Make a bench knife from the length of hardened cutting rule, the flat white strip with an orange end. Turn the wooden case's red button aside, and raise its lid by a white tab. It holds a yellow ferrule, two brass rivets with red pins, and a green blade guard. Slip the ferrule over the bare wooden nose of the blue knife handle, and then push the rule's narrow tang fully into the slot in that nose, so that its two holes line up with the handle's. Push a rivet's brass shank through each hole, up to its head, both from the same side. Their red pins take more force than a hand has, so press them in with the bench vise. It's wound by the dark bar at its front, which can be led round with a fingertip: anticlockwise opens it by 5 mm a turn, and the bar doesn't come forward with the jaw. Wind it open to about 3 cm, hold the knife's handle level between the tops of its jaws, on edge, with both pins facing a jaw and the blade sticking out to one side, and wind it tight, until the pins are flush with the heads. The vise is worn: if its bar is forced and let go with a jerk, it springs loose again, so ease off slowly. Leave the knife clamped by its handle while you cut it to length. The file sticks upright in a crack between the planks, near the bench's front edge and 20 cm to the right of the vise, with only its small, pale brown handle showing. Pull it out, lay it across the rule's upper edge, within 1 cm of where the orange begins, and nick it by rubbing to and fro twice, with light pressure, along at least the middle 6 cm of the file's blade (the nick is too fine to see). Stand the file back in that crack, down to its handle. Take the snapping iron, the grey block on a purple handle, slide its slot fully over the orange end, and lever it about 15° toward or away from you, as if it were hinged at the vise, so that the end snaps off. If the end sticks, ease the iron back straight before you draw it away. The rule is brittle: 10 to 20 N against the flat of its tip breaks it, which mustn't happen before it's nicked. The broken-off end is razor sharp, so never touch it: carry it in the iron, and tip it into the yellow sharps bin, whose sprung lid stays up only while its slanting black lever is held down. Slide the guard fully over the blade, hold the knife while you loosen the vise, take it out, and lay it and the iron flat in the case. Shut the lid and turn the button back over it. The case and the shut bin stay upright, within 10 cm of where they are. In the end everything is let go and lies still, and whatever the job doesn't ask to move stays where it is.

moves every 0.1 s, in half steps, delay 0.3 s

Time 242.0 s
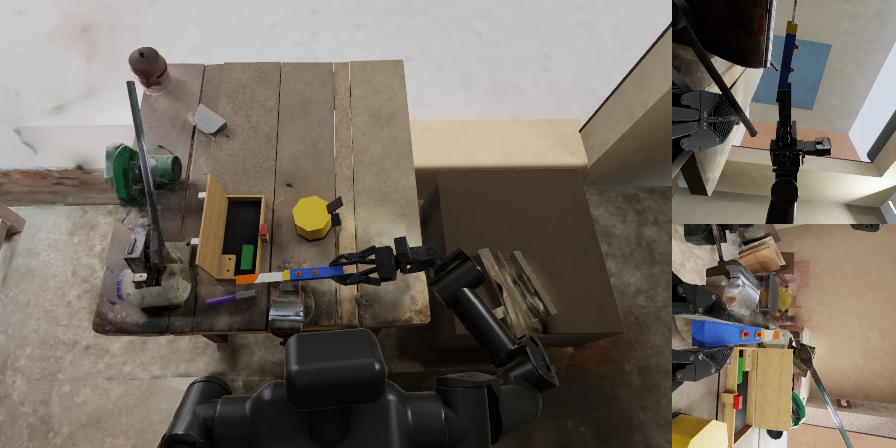C566 R496767337402519494493499600028e601753266 L492783300554486583583488445000e407751204

L430474493490508513500
L432490493488504511500
L458494494493504507500
L461508493494500501500
L442516498492494499500
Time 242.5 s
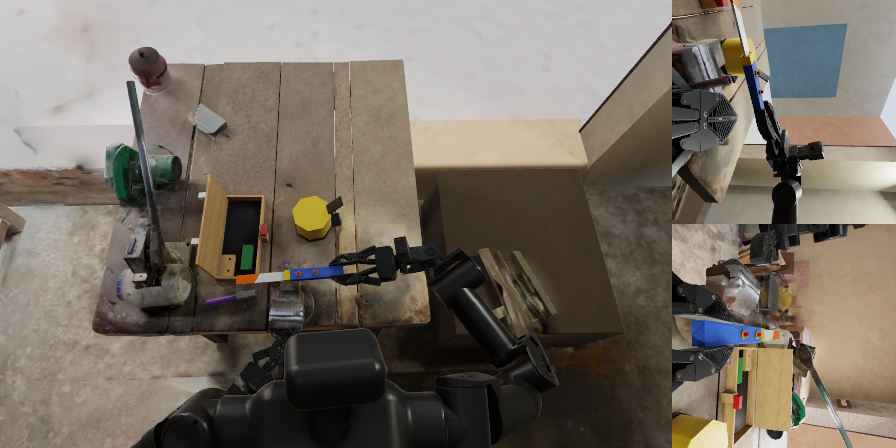C566 R496767337402519494493499600028e601753266 L473767301560502580580500440000e381724207

L427526500490492501500
L454518496492496501500
L460532495494492497500
L450542499495486491500e517526478
L441554504495484493500
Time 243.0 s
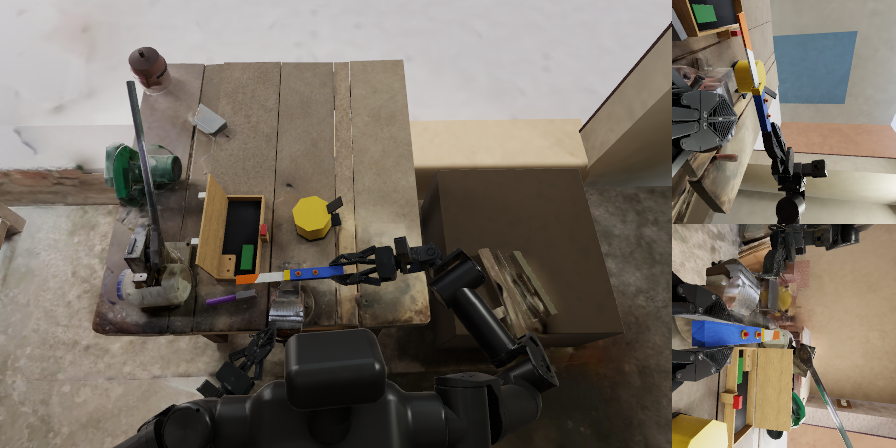C566 R496767337402519494493499600028e601753266 L460768301558507581582497442000e374714212

L463532505499490496500
L479542503499490496500
L486560502497486494500
L483576504497482492500
L489544507501488494500
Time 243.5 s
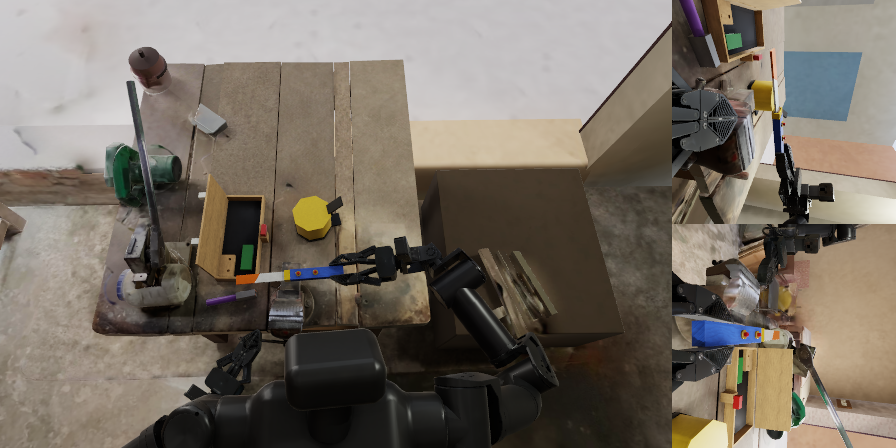C566 R496767337402519494493499600028e601753266 L450777300550507586587491451000e378718208

L501546506498492498500
L512558504496494497500
L516574500492494497500
L512548504496496497500
L522542503494504497500
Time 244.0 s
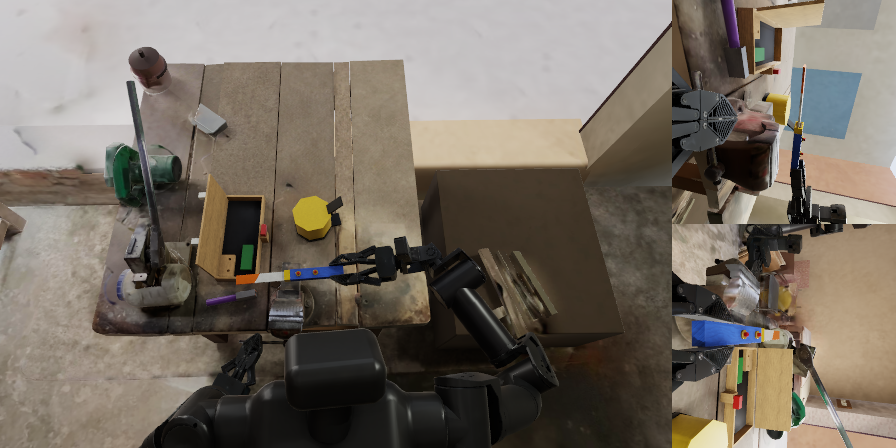C566 R496767337402519494493499600028e601753266 L448791300541507591590486460000e386731204

L536550501490510497500
L547560498488514498500e521532509
L530538500494508499500
L536522501499506492500
L559522498500512486500
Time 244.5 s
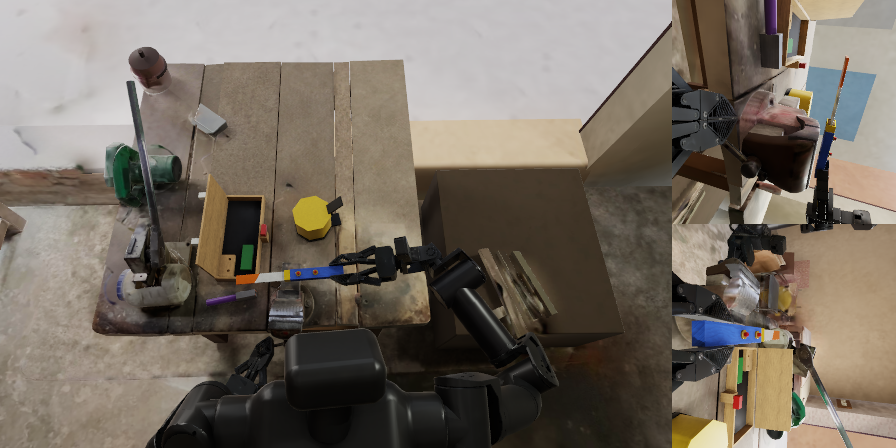C566 R496767337402519494493499600028e601753266 L455805300544512589589481458000e393740204

L573524498498514482500
L544514502499508490500
L544494502508502487500
L561484498513502480500
L567482499513502478500
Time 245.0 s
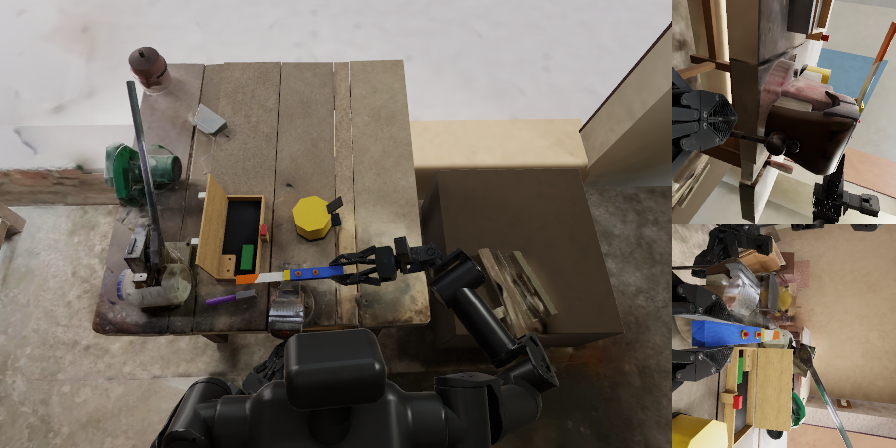C566 R496767337402519494493499600028e601753266 L467812299553510584583472451000e400749205

L568462503521496481500
L574442502530492484500
L579418499531494498500
L562408502525492511500
L526392503515496522500
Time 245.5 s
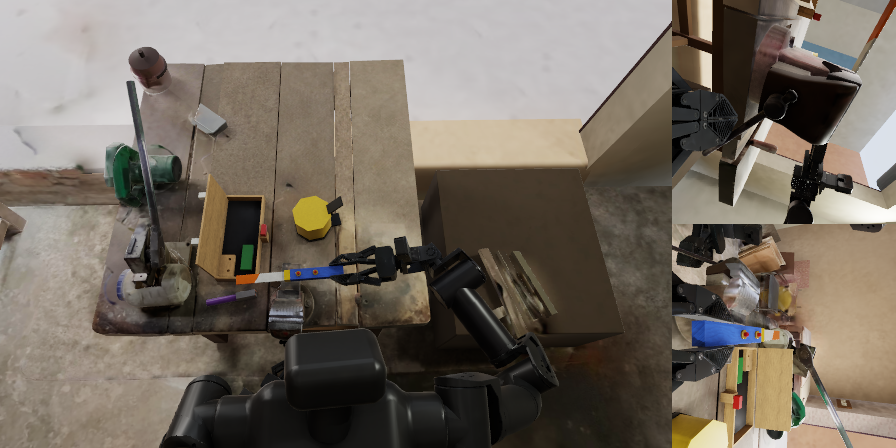C566 R496767337402519494493499600028e601753266 L481806299552490585578467448000e413757205

L508388499506500529500
L466390495502506531500
L438400496496510532500
L428430496493510525500
L432454495492508517500
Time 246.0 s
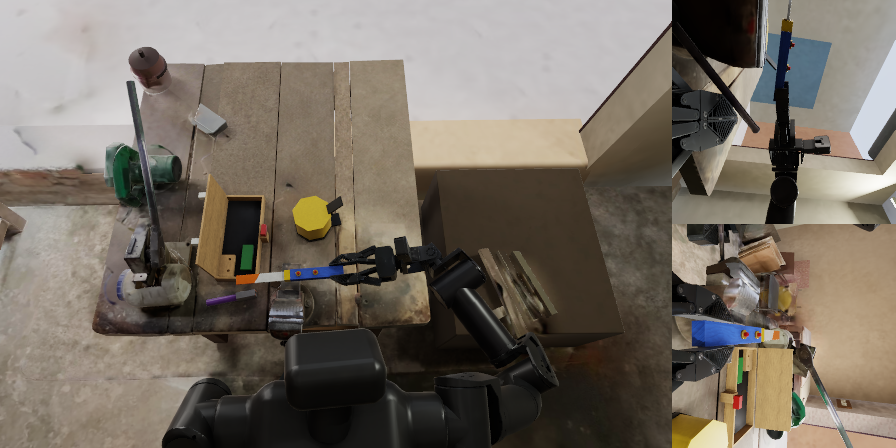C566 R496767337402519494493499600028e601753266 L492782300554487583582489444000e417749196

L436474495490508515500
L460482495493506509500
L458498494493502505500
L440506498492498501500
L427506500492496503500
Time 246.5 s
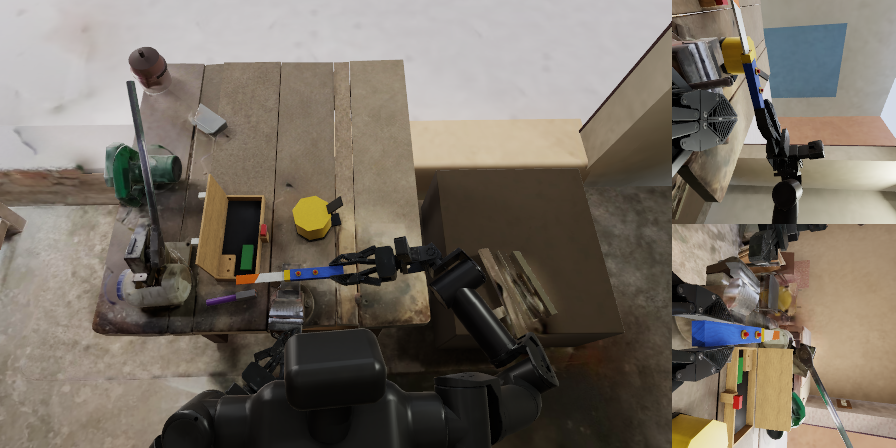C566 R496767337402519494493499600028e601753266 L475767300561502579579501439000e395726192

L456510498494498503500
L458522496494496499500
L444532498493490495500
L434540499493486495500
L460526499497492495500
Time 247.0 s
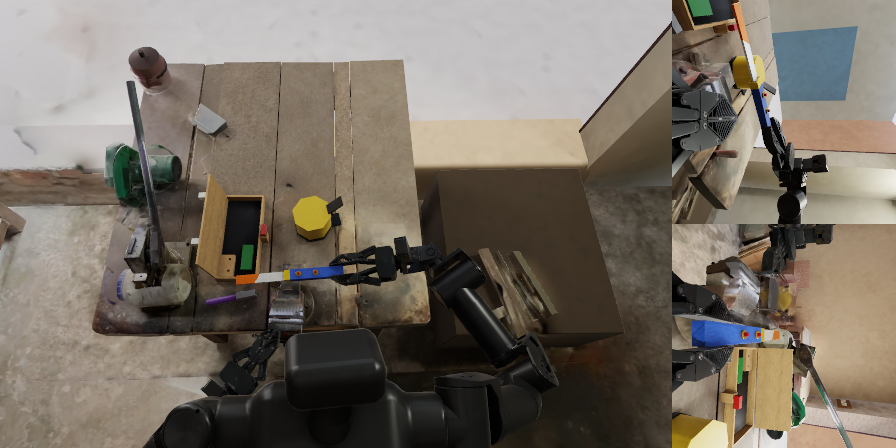C566 R496767337402519494493499600028e601753266 L462767301559507581581498441000e389716194

L472540500497490495500
L469556502497484492500
L465570503497482492500
L479544503499490494500
L495544503499492496500
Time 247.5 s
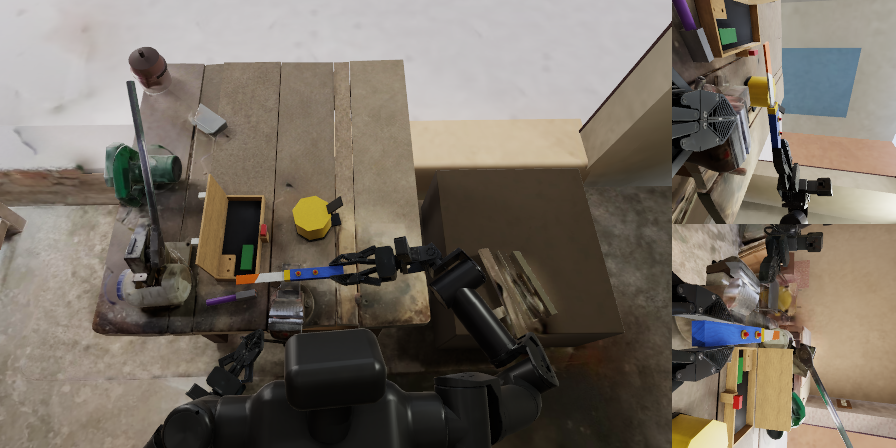C566 R496767337402519494493499600028e601753266 L451776300551507586586492450000e391719193

L504560503497490495500e548552490
L506576501495488495500e558562492
L501548504498492498500
L516544502496500497500
L528554500492504497500
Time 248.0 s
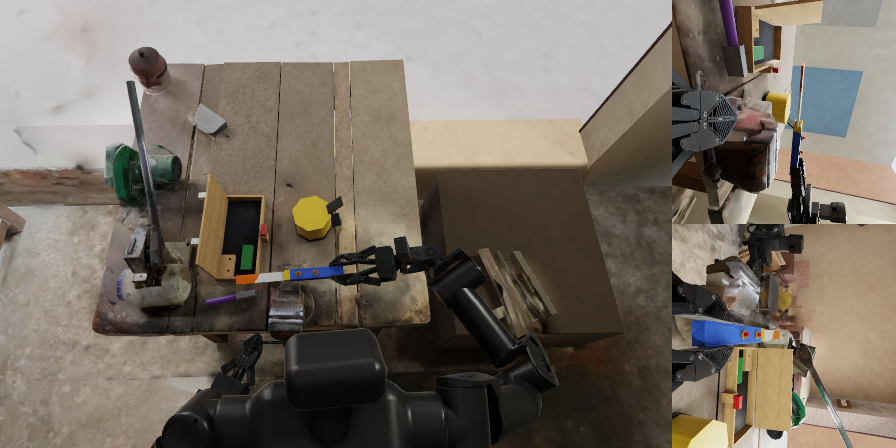C566 R496767337402519494493499600028e601753266 L448791300542507591590486460000e399730192

L536570499488506498500
L522544501494504499500
L534530501497508495500
L553534497495514491500
L565542497493518489500
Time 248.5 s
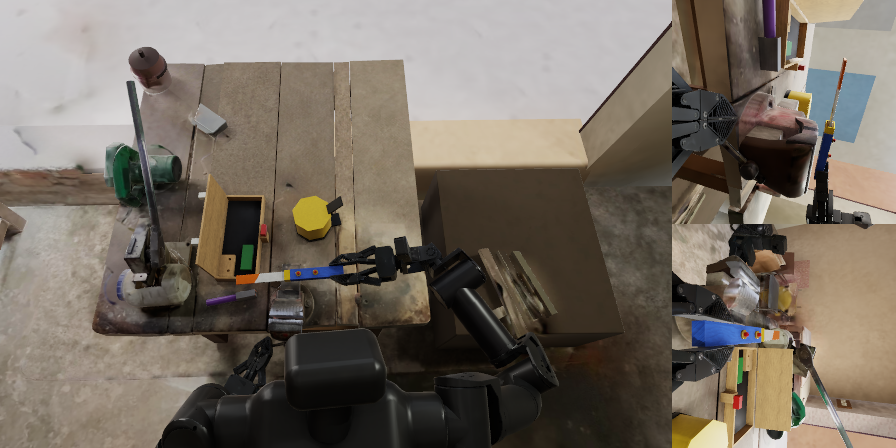C566 R496767337402519494493499600028e601753266 L453804300542512590590482460000e405739193

L540528499495510493500
L544508502502506488500
L563498498507506479500
L573496498509506477500
L577478500517502476500
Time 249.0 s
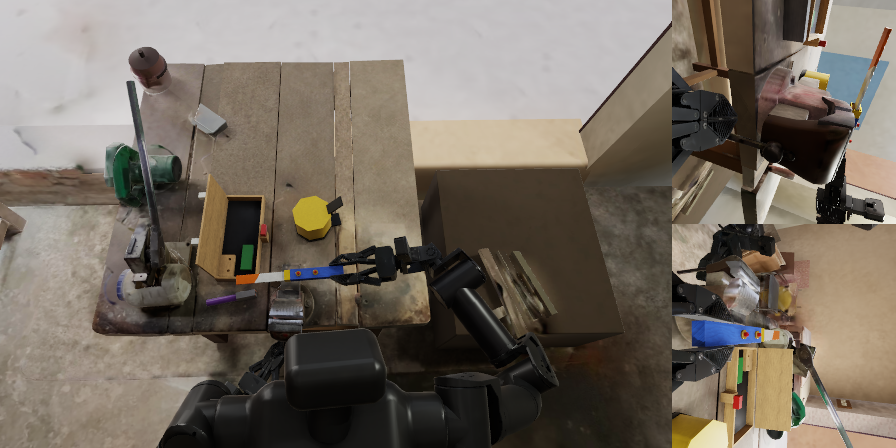C566 R496767337402519494493499600028e601753266 L464811300551512585584474453000e408746197

L581458501526496475500
L585434501530492486500
L578418503530490500500
L552402503522494513500
L530394502515496524500e474450450
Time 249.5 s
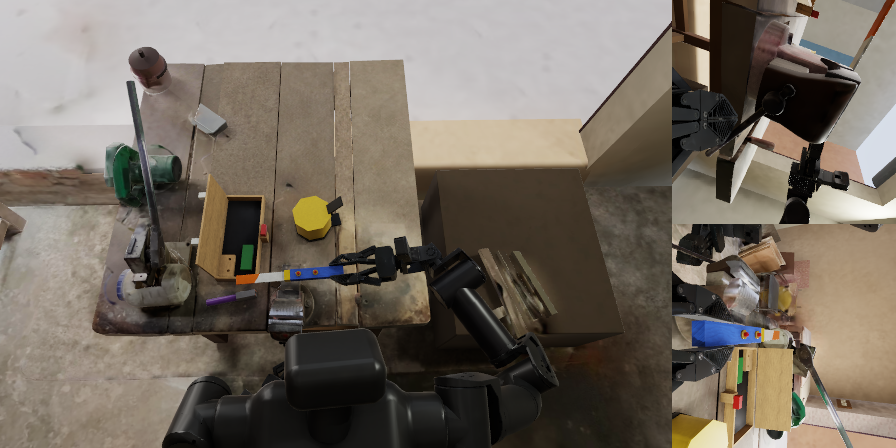C566 R496767337402519494493499600028e601753266 L482805299553489584578467447000e421756200

L492388499506502531500e423420443
L471388494500512532500
L434404493496512530500
L414424494490512529500
L416456495489508521500
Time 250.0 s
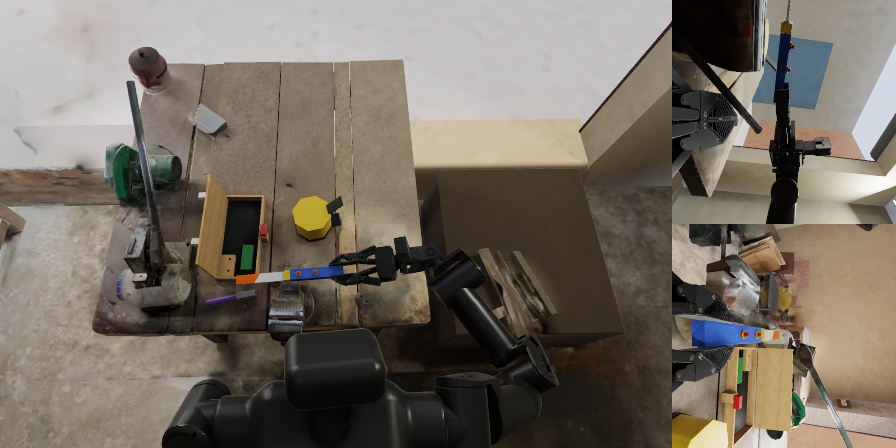C566 R496767337402519494493499600028e601753266 L491781300555488583582490444000e422747192

L421472499493502509500
L430494497489502507500
L458498498493502505500
L458510496494498501500
L441520500492492497500
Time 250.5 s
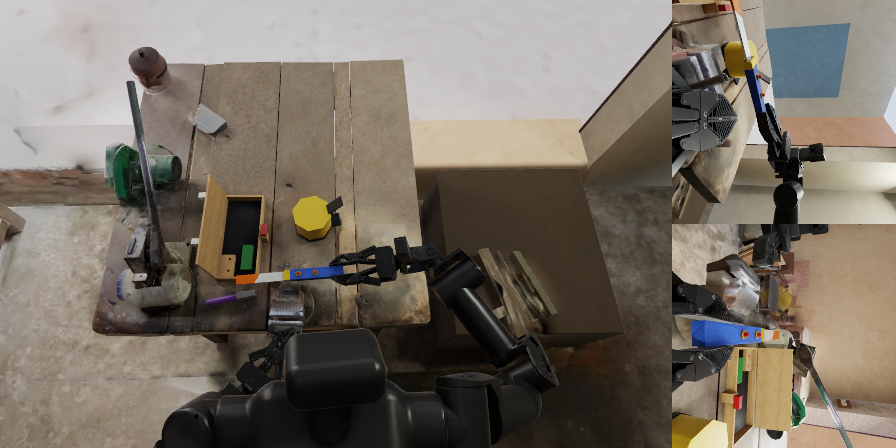C566 R496767337402519494493499600028e601753266 L471767300560504580580500440000e401724187

L429528501492490497500
L456520498494494499500
L464534497496492497500
L456548500497486492500
L447560503495482491500
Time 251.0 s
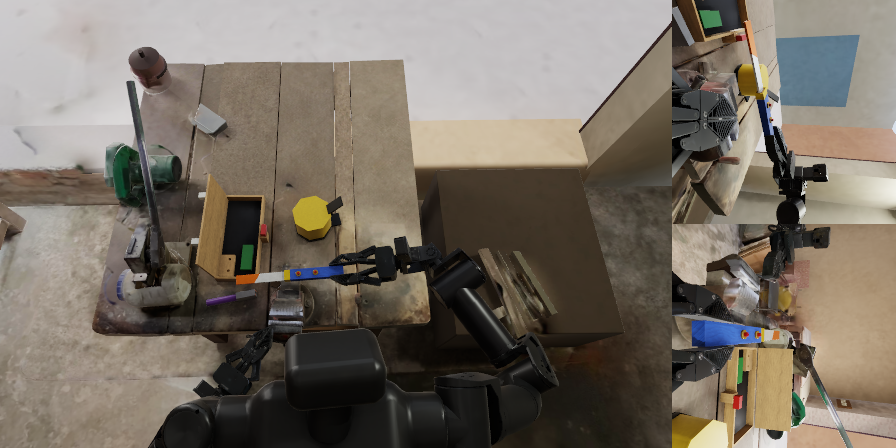C566 R496767337402519494493499600028e601753266 L458769301556507582583496444000e397718188

L469540502497490495500
L488542500499490496500
L492560501499486494500
L492576501497484492500
L495546503499490496500
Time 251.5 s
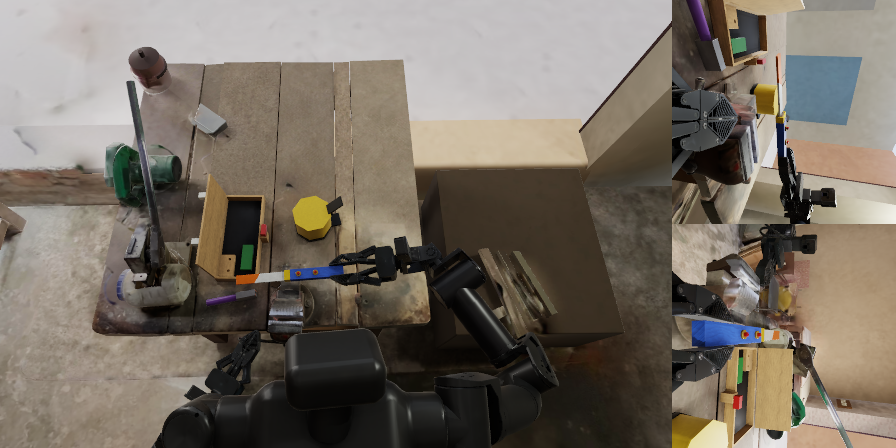C566 R496767337402519494493499600028e601753266 L448780301548507588588490453000e400723188

L508546503496496497500
L518560500494498497500
L524568499492500497500
L518546500
L520534501494504499500e516520504
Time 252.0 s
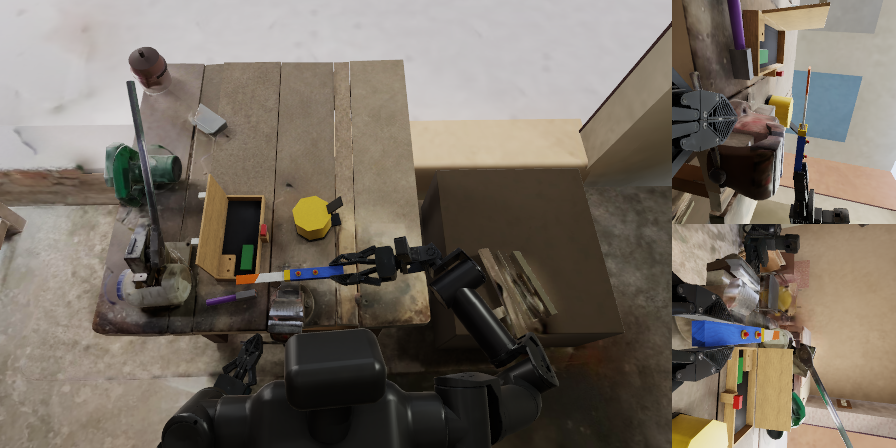C566 R496767337402519494493499600028e601753266 L448794300540508591591485461000e407733188

L526530500494506497500e511516506
L524526499494506497500
L520522499496506497500
L516518498496506497500
L514516498496506499500
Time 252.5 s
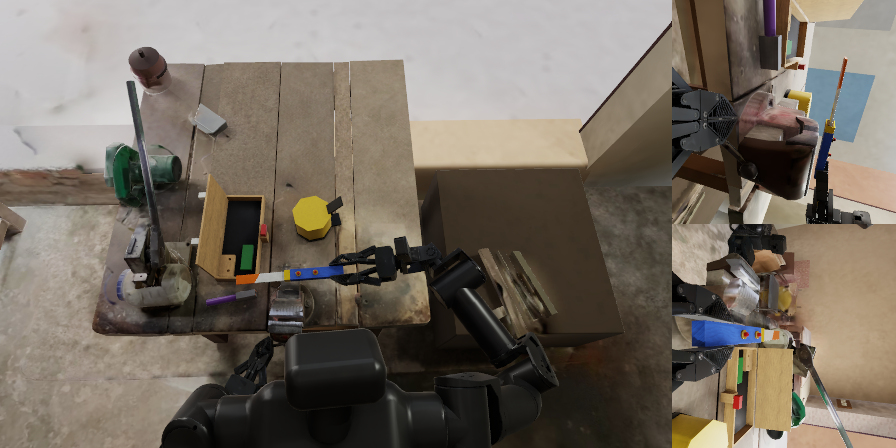C566 R496767337402519494493499600028e601753266 L453804300543512590590482460000e411740190

L512514500
L512514498498504500500
L514516498
L514516498498504498500
L510510497
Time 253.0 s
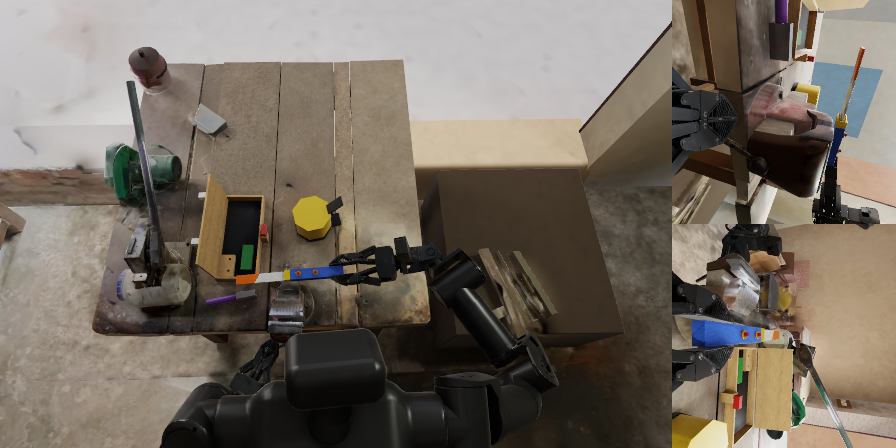C566 R496767337402519494493499600028e601753266 L457808300546513588588480457000e411742191

L504504499
hold
hold
hold
L533506498499506492500
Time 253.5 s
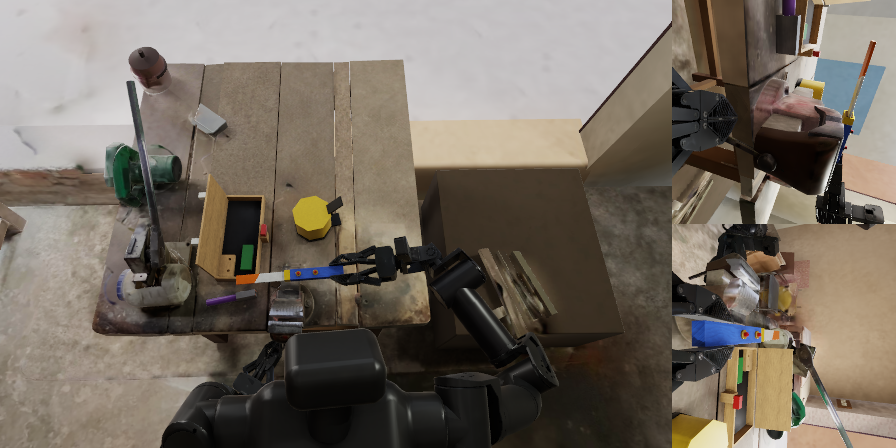C566 R496767337402519494493499600028e601753266 L459810300547514587587479456000e412744193

L561512496500510482500
L575514498503512478500
L544508502502506488500
L544490504510502487500
L559476500517500480500
L563476500515498480500
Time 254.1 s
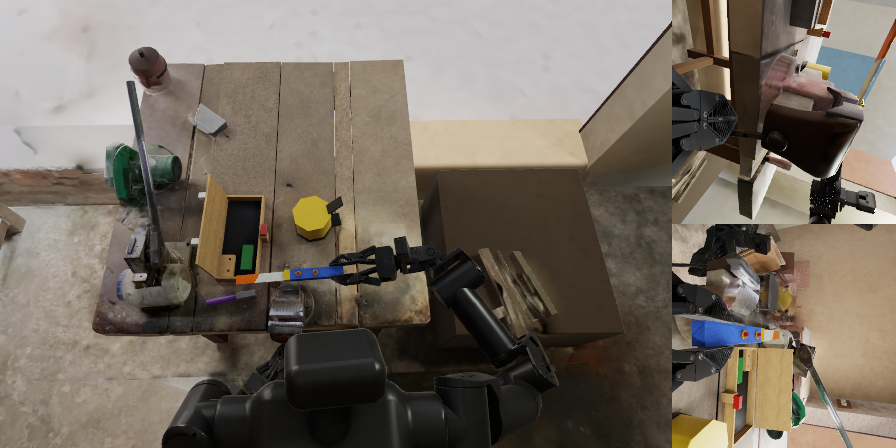C566 R496767337402519494493499600028e601753266 L469812299554508584581470450000e416749195

L554466503516496488500
L552454503521494493500e534526521
L554446501523494493500e531528524
L546442502518496500500
L536434503515496510500
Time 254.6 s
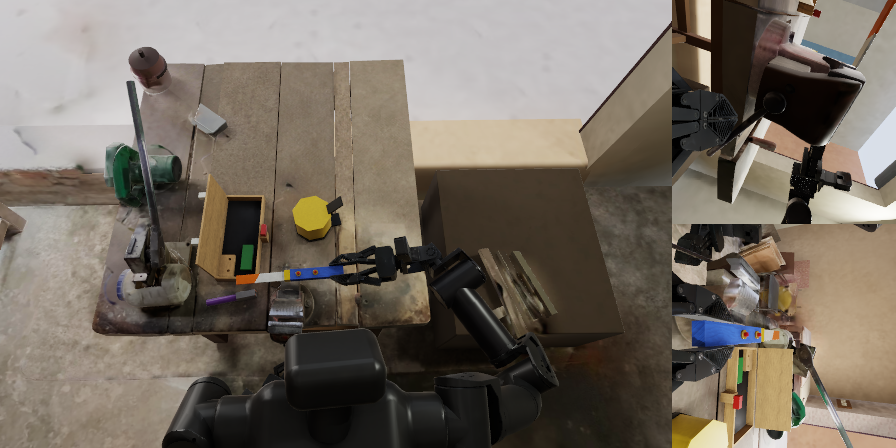C566 R496767337402519494493499600028e601753266 L481806299552490585579467448000e426755198

L526428500514496514500e491478477
L512454500509496507500e477488491
L500452498505502511500
L496436499501504520500
L488416498503504523500
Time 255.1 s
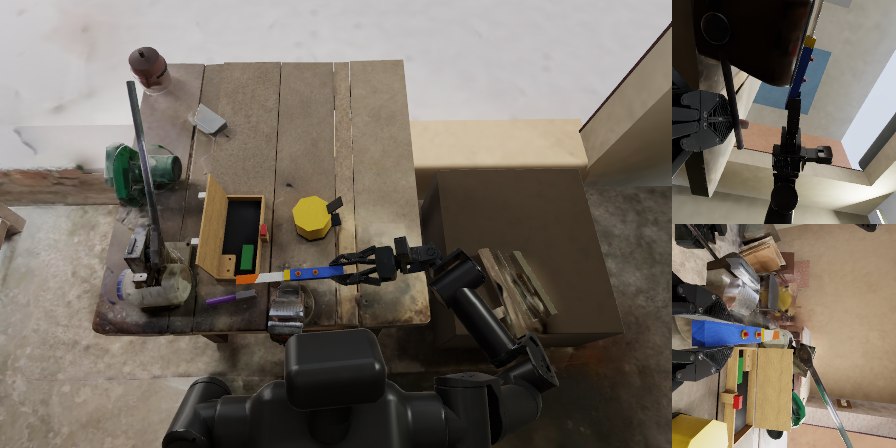C566 R496767337402519494493499600028e601753266 L492791299550481584582479447000e429754196

L488446496502502512500e452460481
L470456498498502512500e435458489
L460456499495508520500
L445438501497508520500
L464462499498506512500
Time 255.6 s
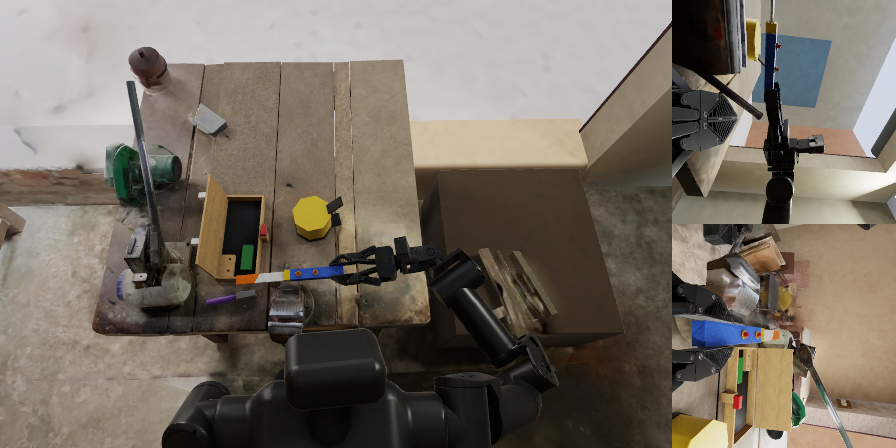C566 R496767337402519494493499600028e601753266 L491778299555488583582491444000e419744190

L458476498495504509500
L439480504490502511500
L431476501492504513500
L458486496495504507500
L456500498494500503500
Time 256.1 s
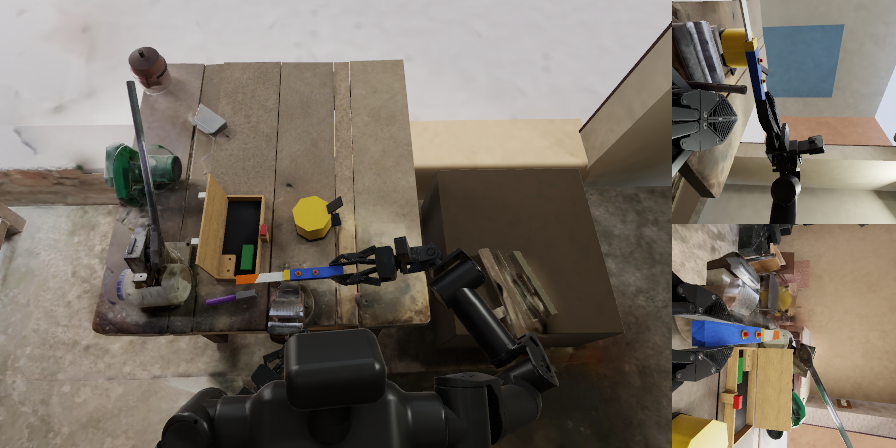C566 R496767337402519494493499600028e601753266 L479769300560500580580499440000e404730188

L437508502492494501500
L427510500492494501500
L454512498494496501500
L458524498496492497500
L445536501495488493500
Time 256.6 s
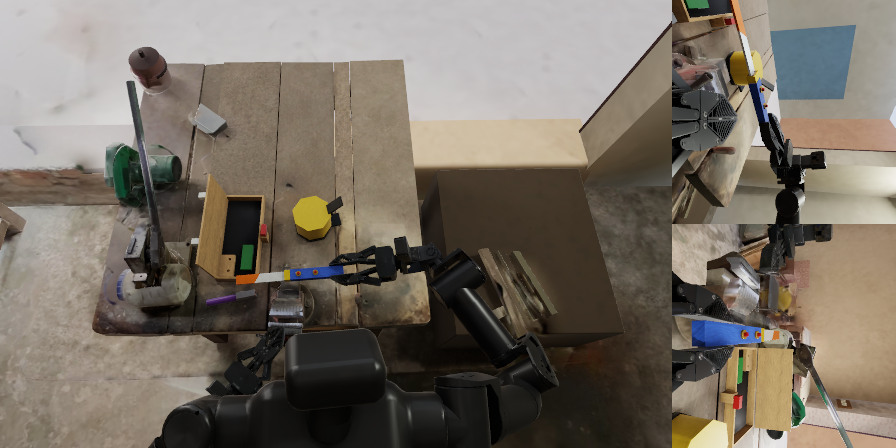C566 R496767337402519494493499600028e601753266 L464767300559506580581498441000e395719189

L435546503495484493500
L459528503497490495500
L476544501497490495500
L480556501499486494500
L473572504497482492500e550562491
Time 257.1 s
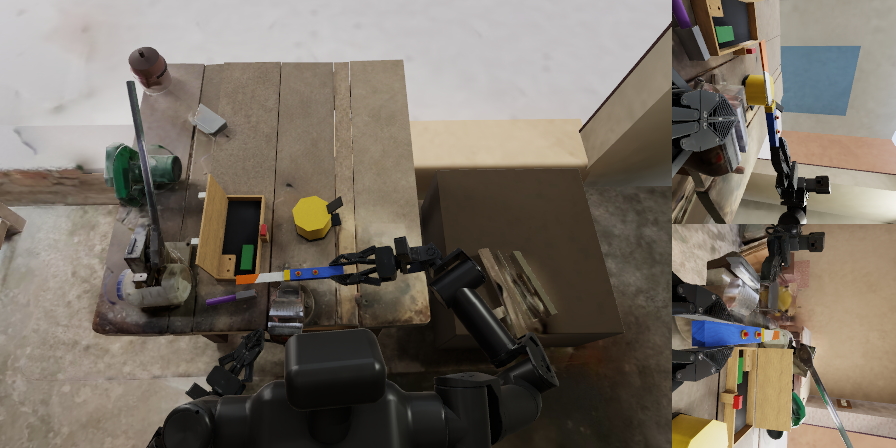C566 R496767337402519494493499600028e601753266 L452774300552507585585493448000e395719189

L483542506499488494500e535542493
L495544505498490498500
L506560503496492497500
L508574501495490495500
L506544503498494498500
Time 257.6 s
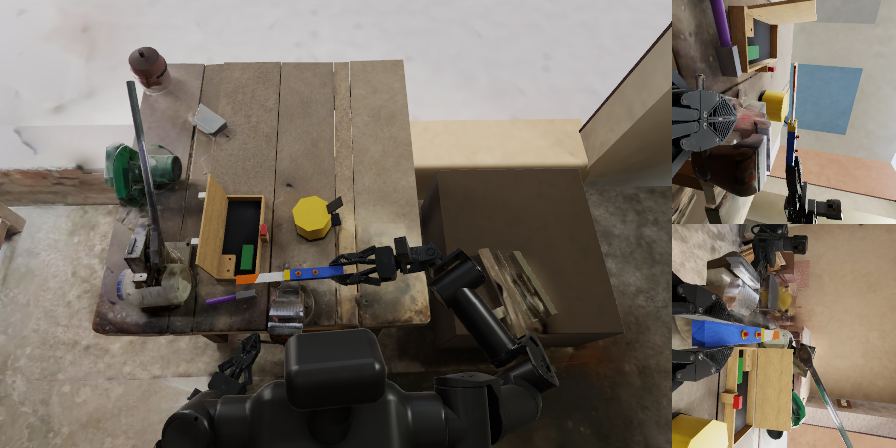C566 R496767337402519494493499600028e601753266 L447787300544507590590487457000e402728188

L520542503496502499500
L532554500492508499500
L540566499488510498500
L524540501494506499500
L536526501497508494500
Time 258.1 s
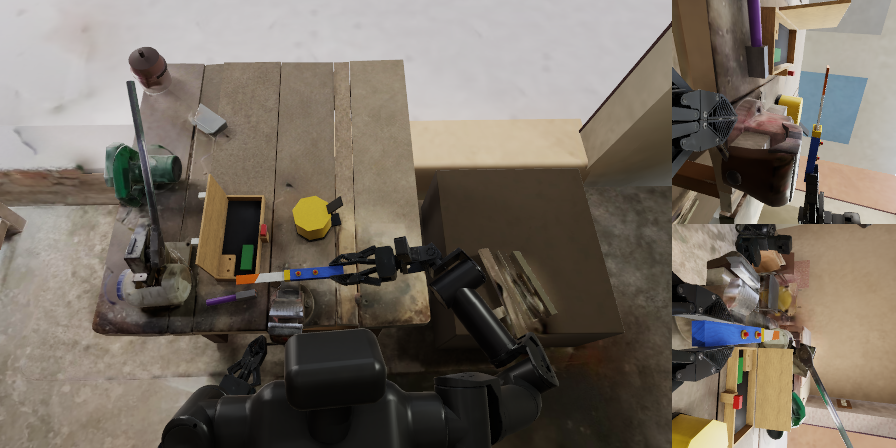C566 R496767337402519494493499600028e601753266 L450800300541510591590483461000e408737190

L555530497497512490500
L567536497496514487500
L540522501497508492500
L544502504504504486500
L561492500509504479500
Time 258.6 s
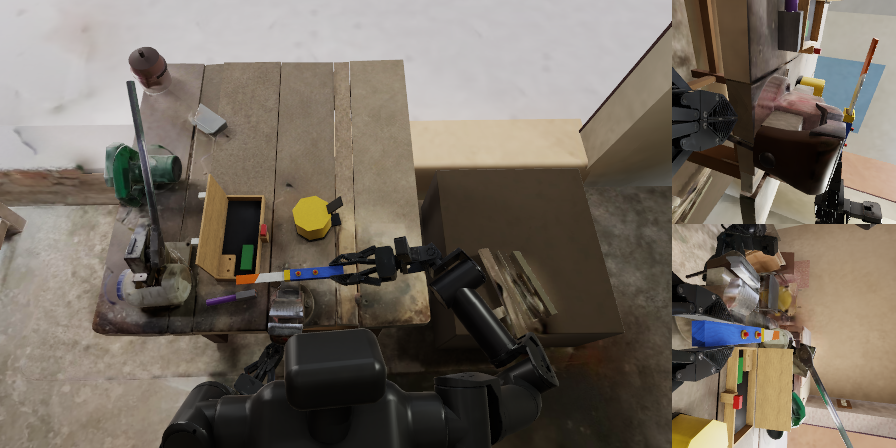C566 R496767337402519494493499600028e601753266 L461811299550512586585476454000e411745194

L575490500511504477500
L568476501515500480500
L564462503521496483500
L558462504520494485500
L552454503519494494500e530520516
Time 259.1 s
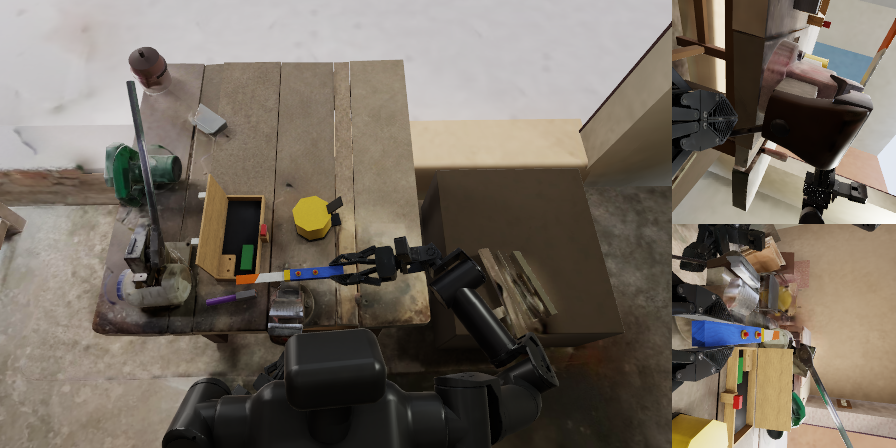C566 R496767337402519494493499600028e601753266 L475811299554500584579467449000e419753198

L546442502518494502500e511508506
L543436498520498505500
L524456501514496502500
L512452504507496507500
L510438501506500517500e460466470
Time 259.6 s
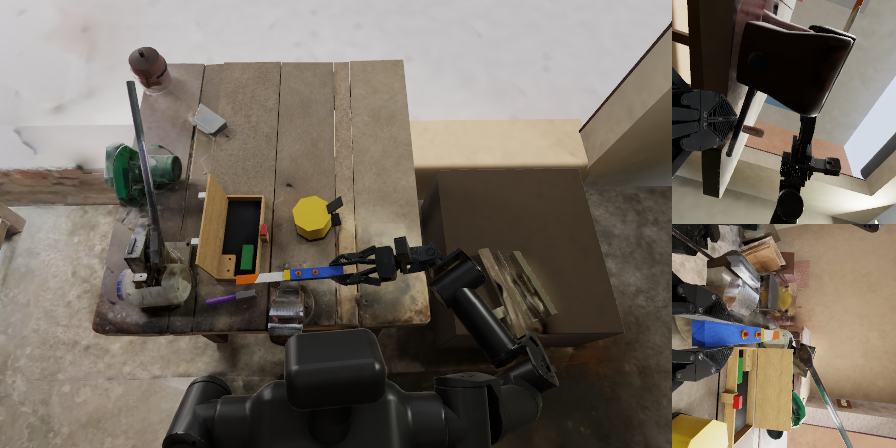C566 R496767337402519494493499600028e601753266 L489799299551483584579471446000e428758200

L508422497507500519500e448456467
L505448493507502511500
L486448498502502512500
L471442502497504520500
L464422501499506522500e423424469
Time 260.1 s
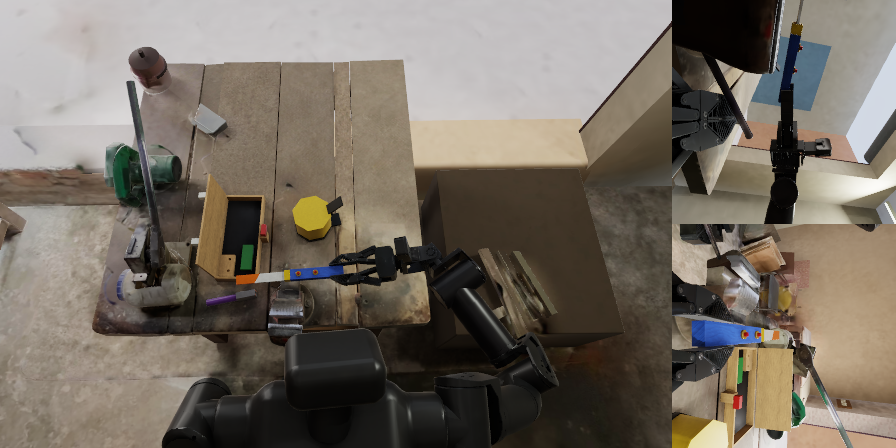C566 R496767337402519494493499600028e601753266 L494786299552483583582484445000e424751195

L478450497500504514500e445452487
L466462495498506512500
L447468501494506515500
L435456501494506517500
L453468506497502510500
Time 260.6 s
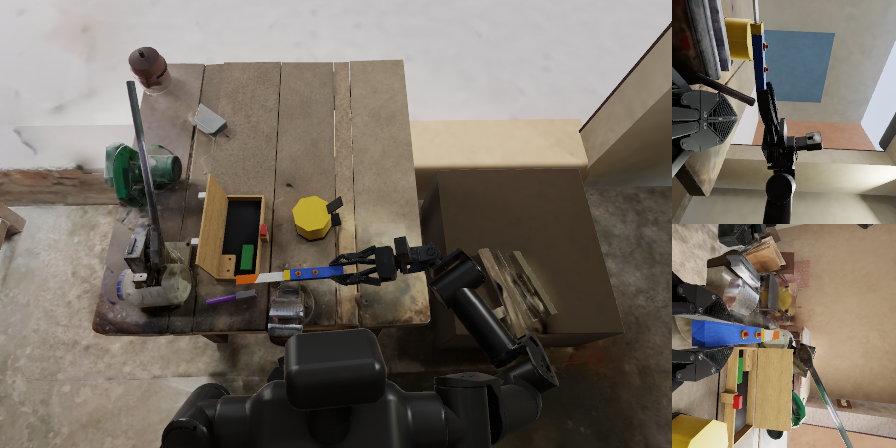C566 R496767337402519494493499600028e601753266 L488773299558492581581496442000e412739189

L451480503495500505500
L437494500491500505500
L427490500491500507500
L456494498495502505500
L458506498496498501500
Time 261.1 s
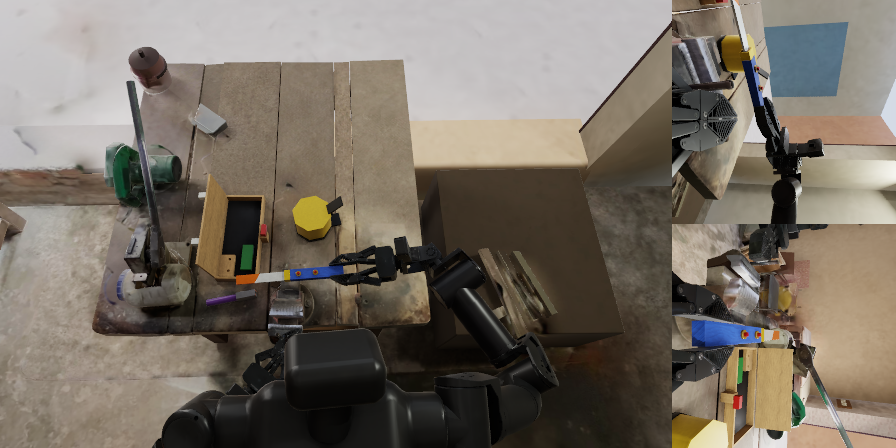C566 R496767337402519494493499600028e601753266 L475767300561502580580500439000e400725189

L439516502494492497500
L427526502492490497500
L454518500494494499500
L462530499496492497500
L454544500497486494500
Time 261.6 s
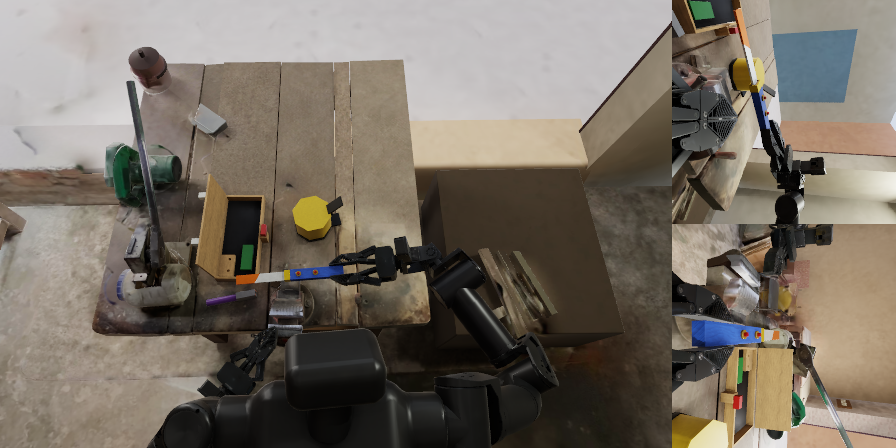C566 R496767337402519494493499600028e601753266 L460767300558506581582497442000e393717190

L445556503495482493500
L467532504497490495500
L481542504499490496500
L486560502499486494500e544556492
L484574502497484492500e554566491
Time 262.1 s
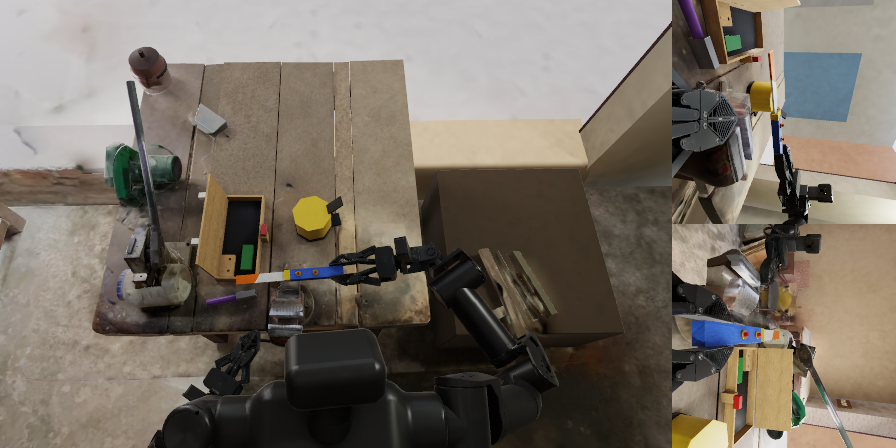C566 R496767337402519494493499600028e601753266 L449776300550508586587491451000e395720190

L489542507501488494500
L501546506498494498500
L512560504496496497500
L514572500494496499500
L510544501
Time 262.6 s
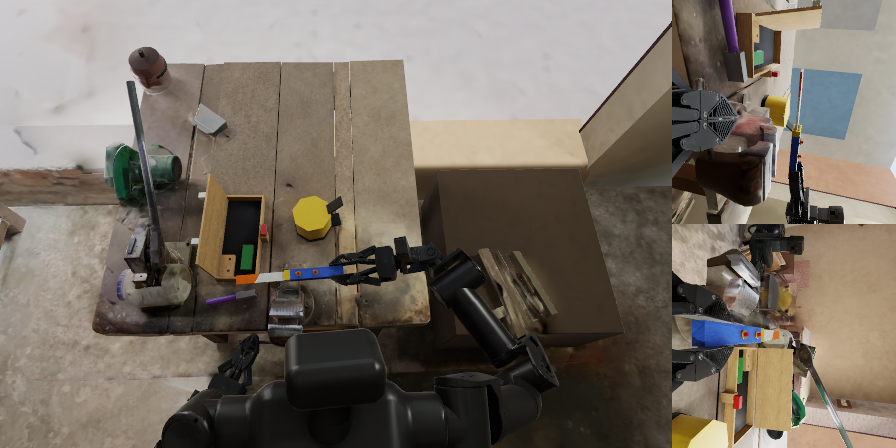C566 R496767337402519494493499600028e601753266 L446790300542507591590486460000e403730189

L522540503494502497500
L536550501492508497500
L545562498490512497500
L526538502494508499500
L536526501497508494500
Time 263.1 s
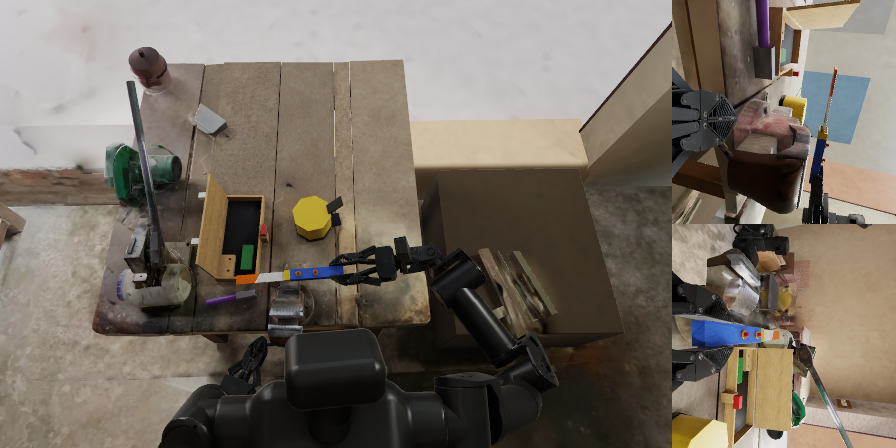C566 R496767337402519494493499600028e601753266 L450803300541511590590483461000e408739191

L557526500497510490500
L569530499498512488500
L542516502499508492500
L544500502504504486500
L561490500509502481500
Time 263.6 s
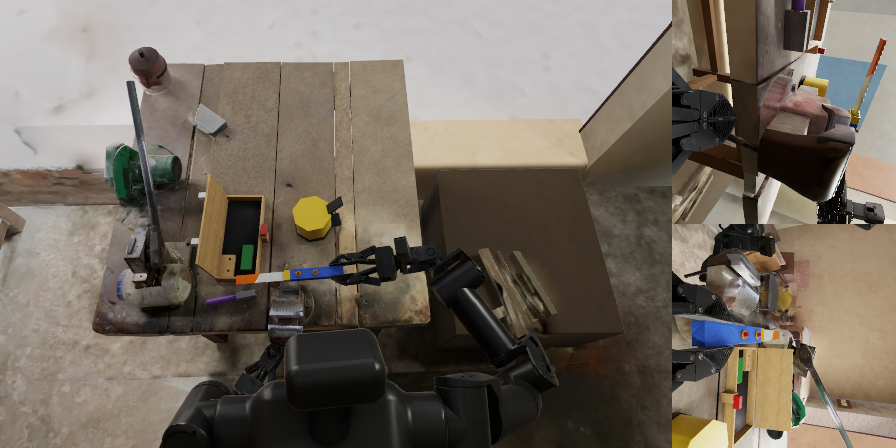C566 R496767337402519494493499600028e601753266 L462813299550512585585475453000e411746195

L577486500511504477500
R492490487 L568472501515500480500
R482478471 L562460504520496485500
R479472465504498501490 L562456502522494485500
R482480467512500502490 L554448501519494493500e530520514
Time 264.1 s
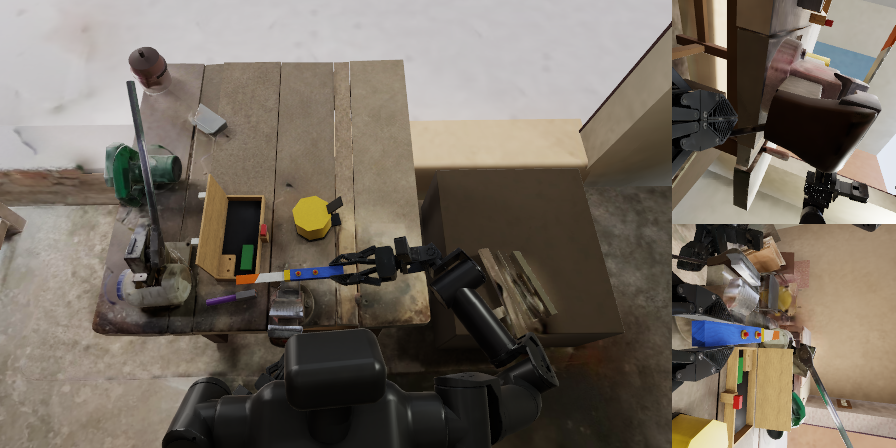C566 R495767337402520494494500600028e602753266 L476812299555500584579466448000e420754199

R486488470520502501490 L548440502518494502500e510504503
R486490468522500501490 L540434499519496507500
R491492479514500500490 L524456501512496502500
R496498485514500500490 L510452501507498507500
R498502488522500501490 L508436501506500517500e458466470
